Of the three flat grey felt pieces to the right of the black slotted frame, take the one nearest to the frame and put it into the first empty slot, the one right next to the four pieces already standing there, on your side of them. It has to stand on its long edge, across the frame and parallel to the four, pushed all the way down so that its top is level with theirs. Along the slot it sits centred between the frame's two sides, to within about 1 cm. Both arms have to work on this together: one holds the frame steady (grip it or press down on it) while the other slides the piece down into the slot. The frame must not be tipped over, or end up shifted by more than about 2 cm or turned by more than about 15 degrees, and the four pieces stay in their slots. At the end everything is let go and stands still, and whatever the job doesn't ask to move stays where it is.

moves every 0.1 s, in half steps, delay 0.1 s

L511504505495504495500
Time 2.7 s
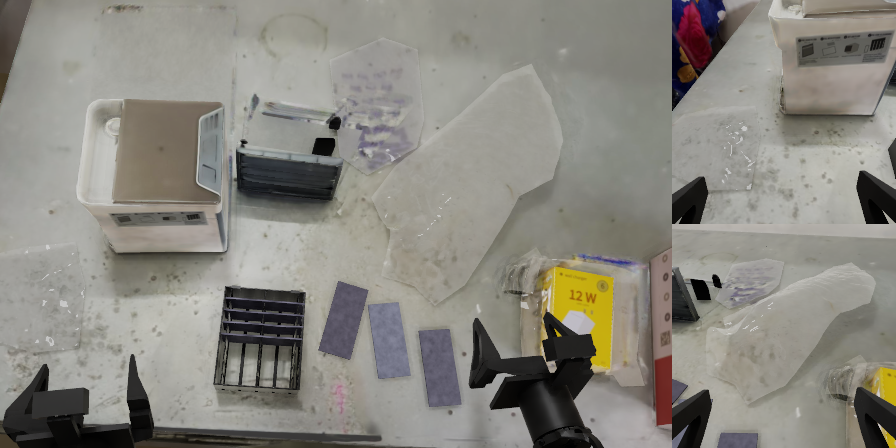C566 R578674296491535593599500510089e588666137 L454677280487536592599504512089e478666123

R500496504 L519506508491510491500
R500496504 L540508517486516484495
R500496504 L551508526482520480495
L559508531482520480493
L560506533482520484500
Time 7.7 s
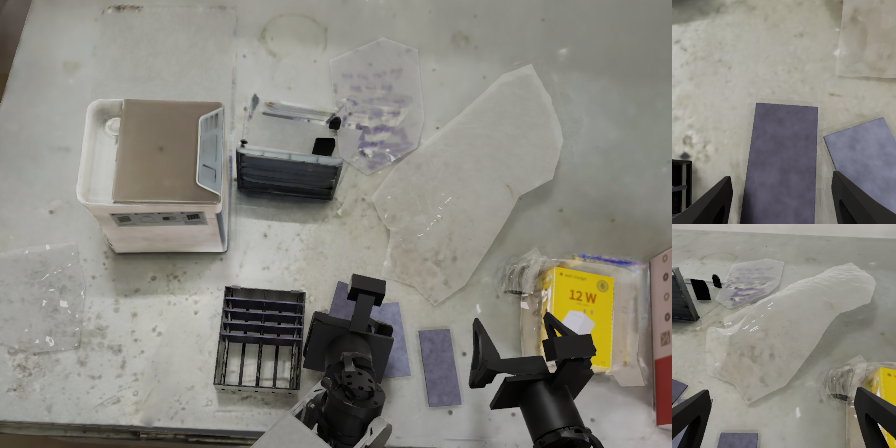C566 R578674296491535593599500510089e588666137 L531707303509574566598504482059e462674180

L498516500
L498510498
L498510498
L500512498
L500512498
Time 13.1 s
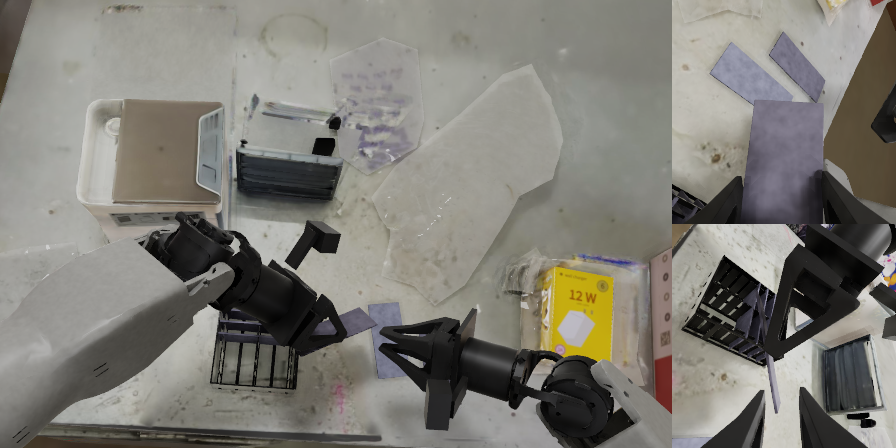C566 R537673289416543533493431572021e650652186 L523684294574566484544436437047e408626227

R496502503505478489500 L498482498495514493490e497446542
R501496508503492494500 L498480514500506498490
R502498504 L504480515
L508488503
L508494497
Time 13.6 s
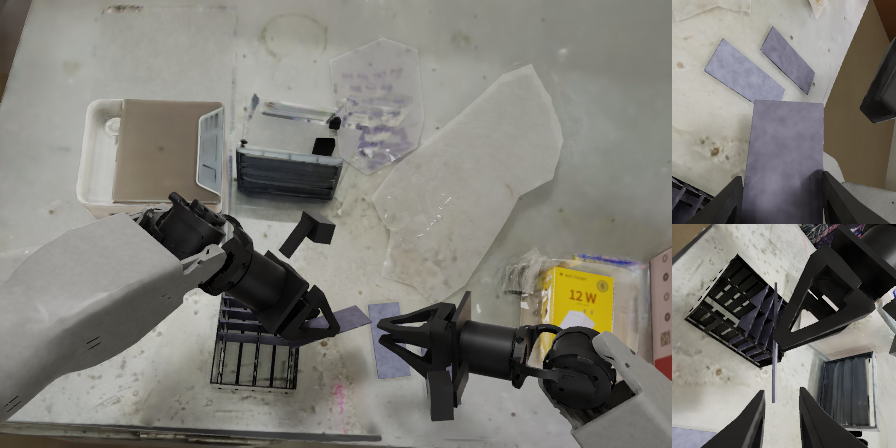C566 R536672290415547525481430568021e651651193 L521681295574563478539432437047e407618233

L508494497
L506496497
L504498498
hold
hold
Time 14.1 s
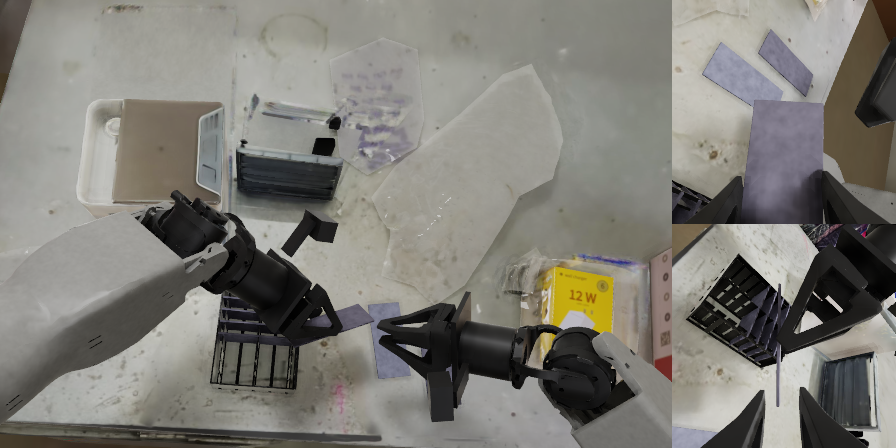C566 R536673290415547525481430569021e650651193 L522681294574563478539432437047e407618233

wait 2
R484508502
R469514502
R465514504500498502500
R469502508
R477502509
R483502508
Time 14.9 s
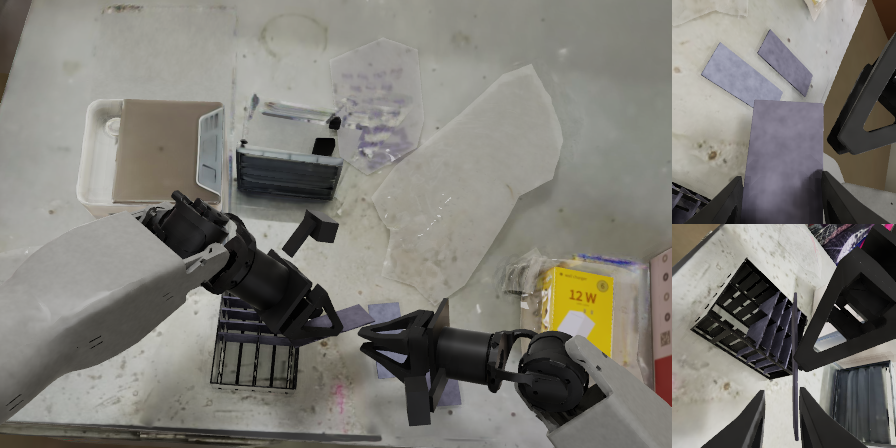C566 R531677289415548523480431570021e647654193 L522681294574563477538432437047e407618233

R487500505
R489500507
R493502511
R492504513
R493502511
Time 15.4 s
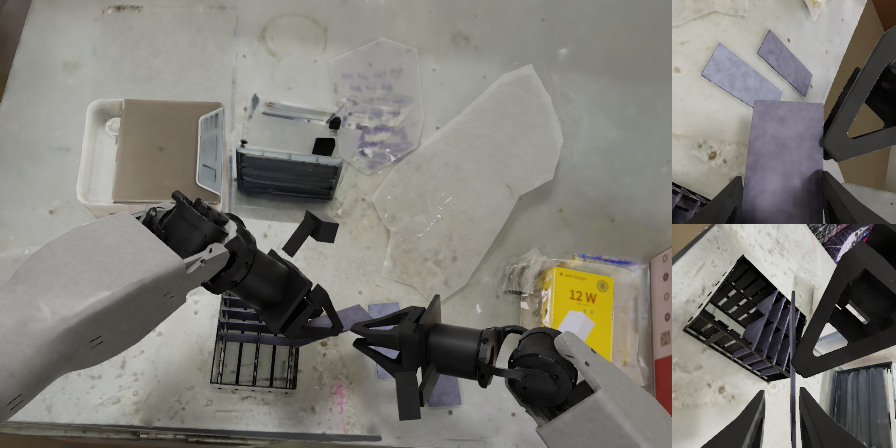C566 R529679291415548523480431570021e644655194 L522681294574563477538432437047e407618233

R493500509
R495498507500500500479
R497496506500500500479
R498496502500500500493
hold
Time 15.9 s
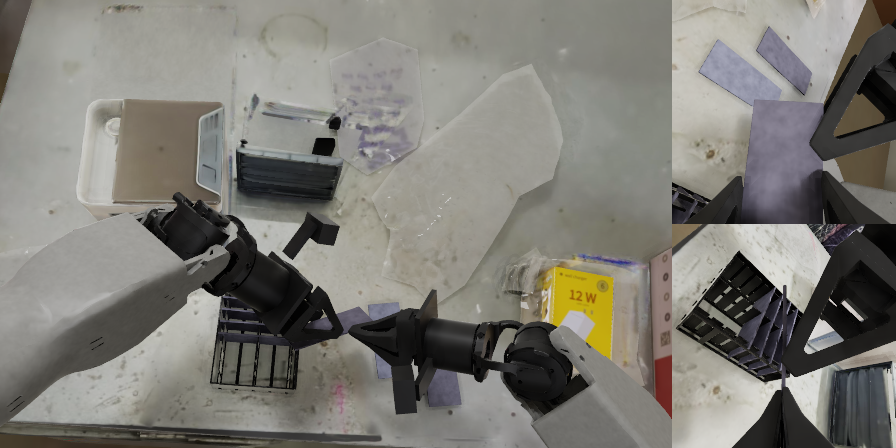C566 R528679292415548523480431569001e643656196 L522681294574563477538432437046e407618233

hold
R496496502
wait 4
L500500500500500500514
L500500500500500500512
L500500500500500500512
hold
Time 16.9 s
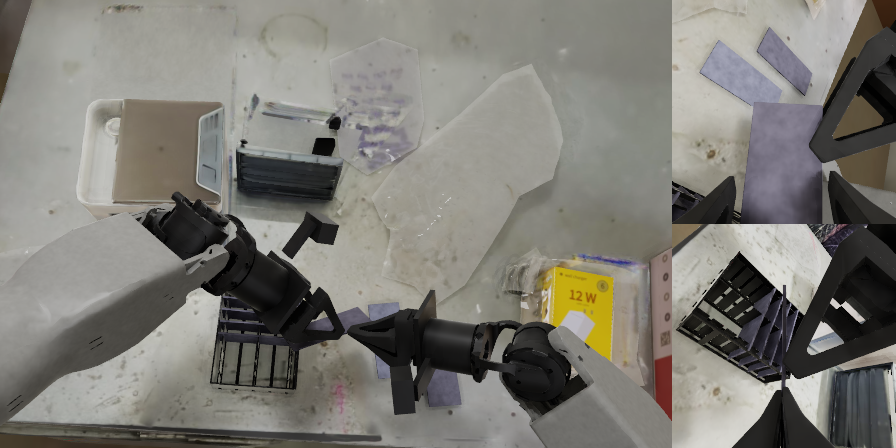C566 R528680292415548523480431569001e643656196 L522681294574563477538432437056e407618233

hold
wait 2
R506500503498500500500 L484490500504500500500
R510498503496498498500 L469480502506500499500
R511500507483498492500 L453482492516496498500e449462470
R510502513471500486500 L439486489529490497500e432458447
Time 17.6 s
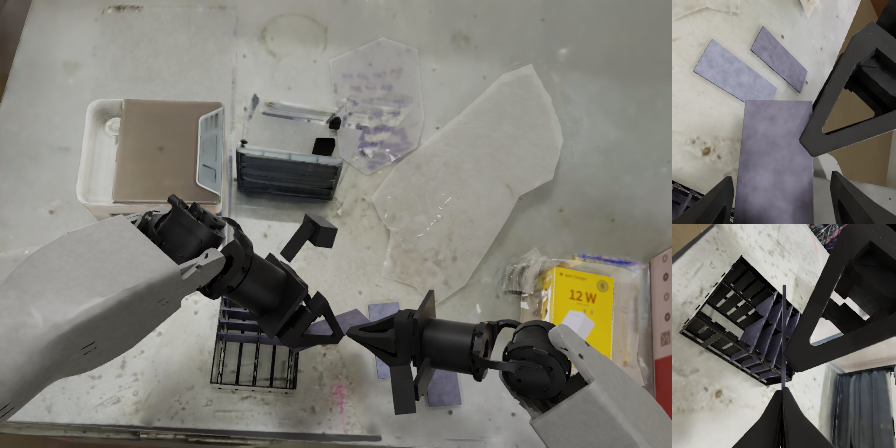C566 R528680291416551519478436573001e642656198 L519679293575563481537435433058e403616229

R505498523470504484500 L438496478532488498500
R497494524469504486500 L450506468533488496500
R486496516469504488500 L456520462531488498493
R478496513469506488500 L463524457531490498493
R473496509471510488500 L462526463531490498483
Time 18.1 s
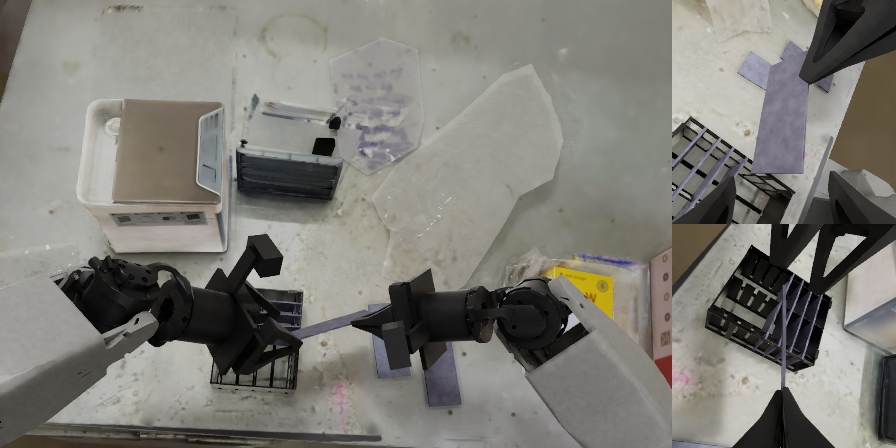C566 R529680295424564506473460588001e639656208 L508678290578563506543455422053e391611216

R471494509473512491500 L462526465531490498487
R464494502473514493500 L458528467531488498480e471506422
R458496497473516493500 L457528469532488498487e473506422
R447496490475518493499 L455534468532488498479
R441496487476520495499 L453532472530488500486
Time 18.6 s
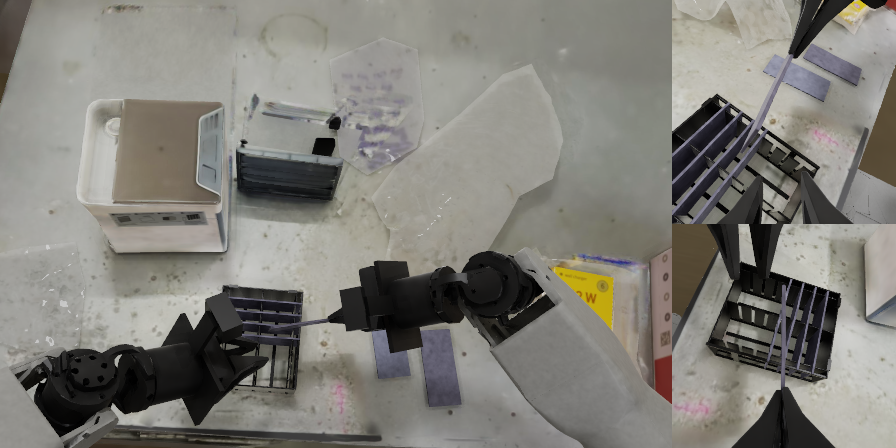C566 R520680295430572498485488598001e628659215 L499684283577553534550482415016e383612199

R442498483482520498499 L456528483524488501485
R448502484490518499499 L463522486518492500494
R458504485492516499499 L471520490514494500500
R466504484492512499499 L476516495512496499500
R479504487496506500499 L485512494506496501500
